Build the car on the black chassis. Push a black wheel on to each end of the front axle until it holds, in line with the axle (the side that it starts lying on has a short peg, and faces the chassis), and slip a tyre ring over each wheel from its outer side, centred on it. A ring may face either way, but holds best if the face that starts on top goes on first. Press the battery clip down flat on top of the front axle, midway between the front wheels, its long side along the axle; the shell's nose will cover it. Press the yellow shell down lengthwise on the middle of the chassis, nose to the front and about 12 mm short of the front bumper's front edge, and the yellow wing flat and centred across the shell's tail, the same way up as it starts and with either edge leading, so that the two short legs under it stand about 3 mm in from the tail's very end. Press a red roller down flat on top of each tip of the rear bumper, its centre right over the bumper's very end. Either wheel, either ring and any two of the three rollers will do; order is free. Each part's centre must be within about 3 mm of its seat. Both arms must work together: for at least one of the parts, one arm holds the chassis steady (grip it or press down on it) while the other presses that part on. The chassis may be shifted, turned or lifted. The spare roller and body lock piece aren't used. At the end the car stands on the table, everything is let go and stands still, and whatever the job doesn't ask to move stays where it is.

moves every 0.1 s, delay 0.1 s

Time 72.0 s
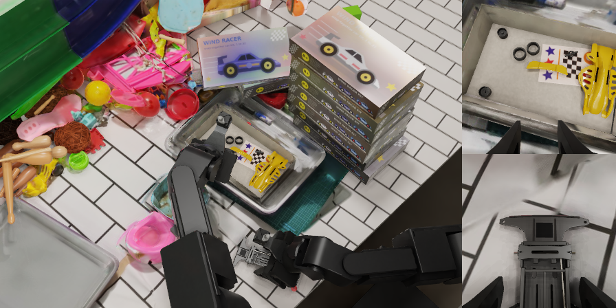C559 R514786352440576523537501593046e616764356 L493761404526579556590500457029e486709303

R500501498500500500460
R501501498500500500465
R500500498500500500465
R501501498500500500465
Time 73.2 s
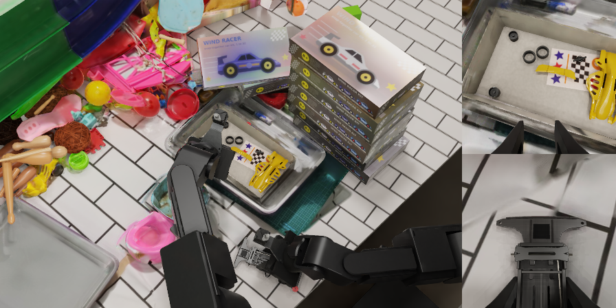C559 R515786351441578523536500593035e616764357 L490760406522578559593501464024e487710303

R500467501493504510490e502499508 L514509526503488499500
R499465503490505516490 L517514527503486498500
R506471507487508516490 L516515527504486499500
R512477506485509515490 L515514527504486499500
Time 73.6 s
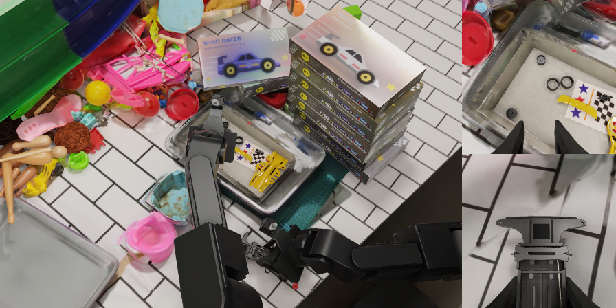C559 R514776351433572519541515590035e617764357 L489759417507574567599504486024e490713308

R518485504485508514490e529508492 L514513527503485498500
R520485507486509514490e530506494 L514514528503485498500
R520484510488509514490 L511517526503484498500
R521486507485508515490 L508521524502483498500
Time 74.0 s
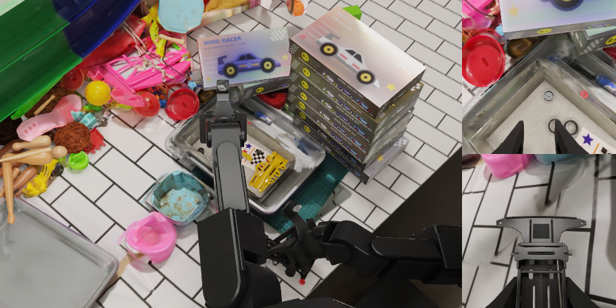C559 R520770353421560513545542578035e628767353 L492759431489567573599503512024e499718319

R522489506485508515490 L508526523502483498500
R524492511487509513490 L508529522502483498500
R524493511486509513490e535502485 L508535513500487498500
R523492510486509514490e535500485 L506539505498491499500
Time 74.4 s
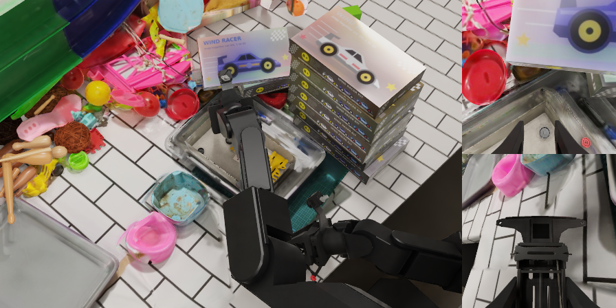C559 R525769354413548510542564564035e639769346 L493762441475562574595500532024e508719328

R524494512488509513490 L501536496497495499500
R524495510487509513490 L500531493496497499500
R524496510487509513490 L502522493
R525496511487509513490 L506516496
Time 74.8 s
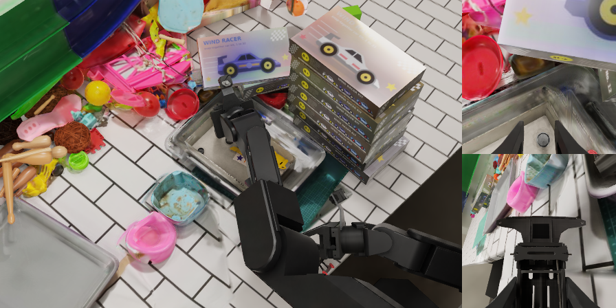C559 R532767356406532512534582546035e651768339 L491769442470563572592500539024e513720333

R525497512487509513490 L509512497
R525497511487509512490e527493484 L508512497
R524500511487509511490e525493486 L507512497
R523501510489508511490 L507512497
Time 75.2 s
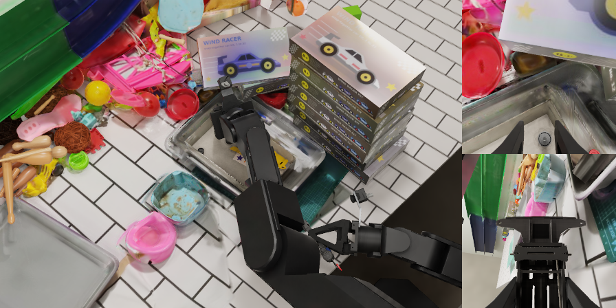C559 R540765359403516518520595525035e660766331 L492770442470563572592500539024e513720333

R516503508493506506490 L506510497
R514506506493505504490 L503506498
R512500506493505506490
R513502505493505505490e511496495
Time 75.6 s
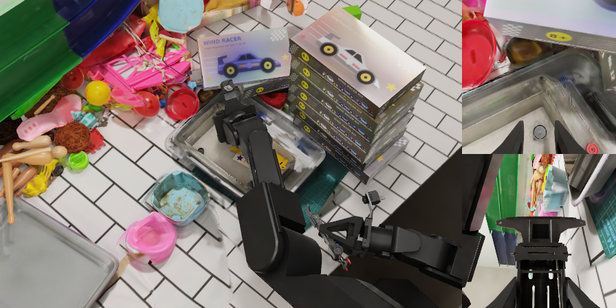C559 R545765361403507523511599513035e665764328 L493773441470564571592500539024e514722333

R512502503493504505490e511496497
R509501502497502503490
R510503503497503502490
R511502504495503504490
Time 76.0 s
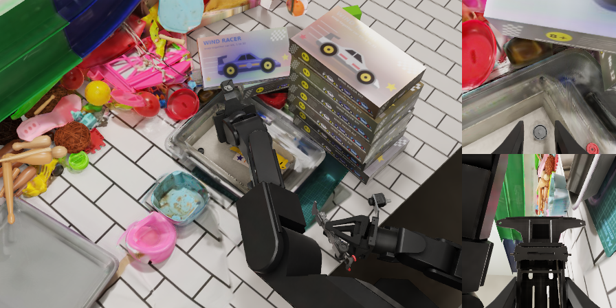C559 R548765362404503527504600505035e668763326 L493773441470564571592500539024e514722333

R512502505494504504490
R508503503497503501490
R505501502e504498500
R503499502e503499502
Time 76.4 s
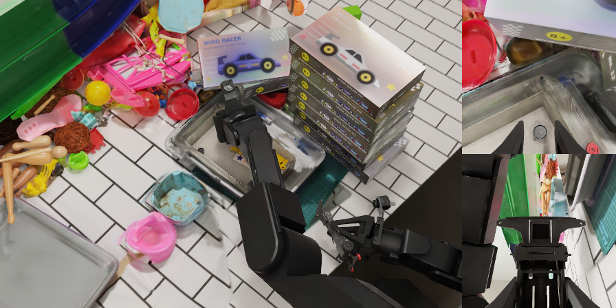C559 R550766363404501530501600500035e669763325 L493773441470564571592500539024e514722333

R503498502
R502498501
R502498501
R502498501
R502498501
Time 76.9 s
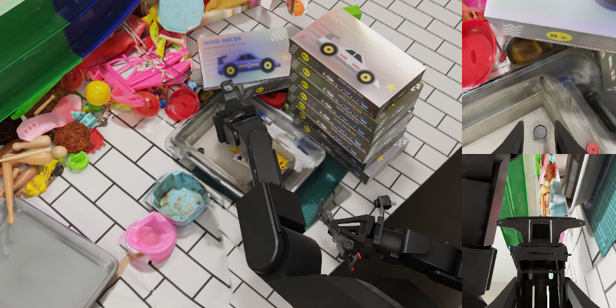C559 R550766363405501530501600500035e670763325 L493773441470564571592500539024e514722333

R501498500
R501498500
R501498500
hold
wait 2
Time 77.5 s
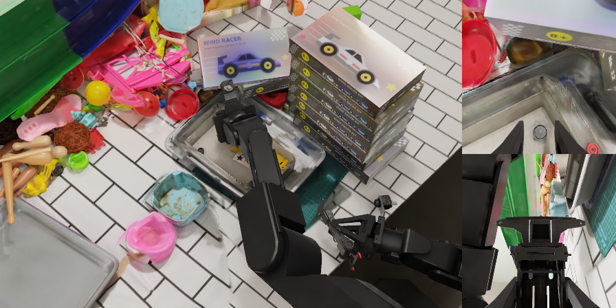C559 R551766364405501530501600500035e670763325 L493773441470564571592500539024e514722333

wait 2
L501503500
L502507500
L503514499
L504517500
L503517499
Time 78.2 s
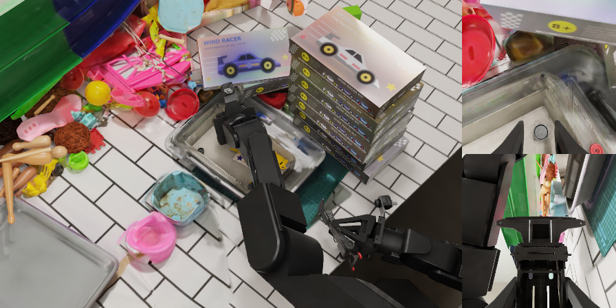C559 R551766363405501530501600500035e670763325 L493776441470563571592500539024e515722333

L501513499
L501510499
L501509500
L502508501
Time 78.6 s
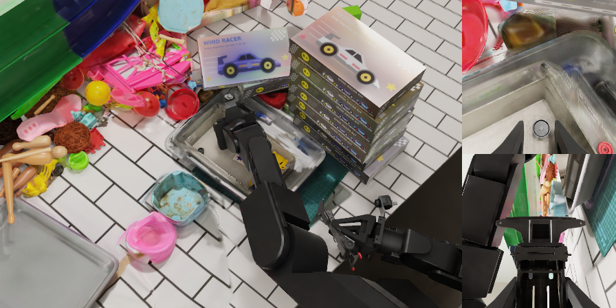C559 R551766363405501530501600500035e670763325 L493780441470564571592500539024e517722335

L502508501
L501507501
L500503501
L500499502
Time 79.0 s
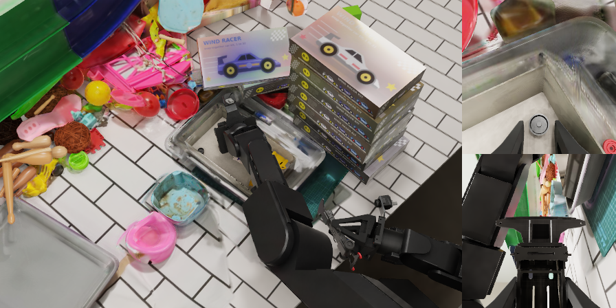C559 R551766363405501530501600500035e670763325 L494784440470564571592501539024e519722336

L500497502
L500497502
L500497502
L500497502
L500497502
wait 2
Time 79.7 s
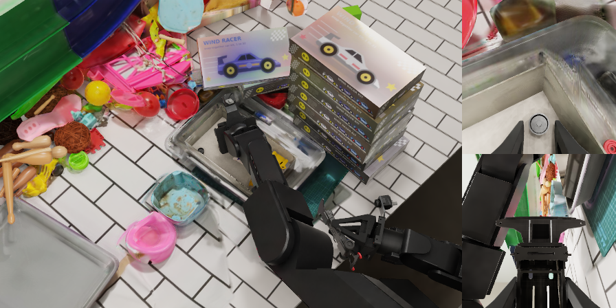C559 R551766363405501530501600500035e670763325 L494784440470564571592500539024e519722337

L500499502
L500499502
hold
hold
L499499501501501500476
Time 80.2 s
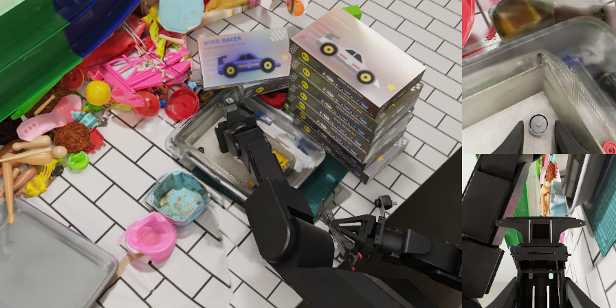C559 R551766363405501530501600500035e670763325 L494784441470564571592500539024e520722337

L499499500501501500476
L497500499500499500487
L498499499500500501487
L498499500500500501487
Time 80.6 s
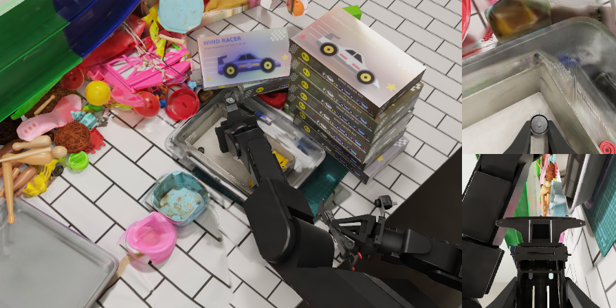C559 R551766363405501530501600500035e670763325 L495784441471564571592500538013e520721337

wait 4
L498498501
L498497501
L497495502
L496492503
L496489503
L497487504
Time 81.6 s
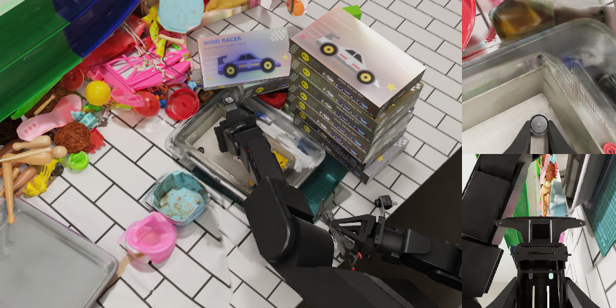C559 R551766363405501530501600500035e670763325 L494784441471565570592500539013e519721338

L501482505
L498477503
L498468502
L500464501
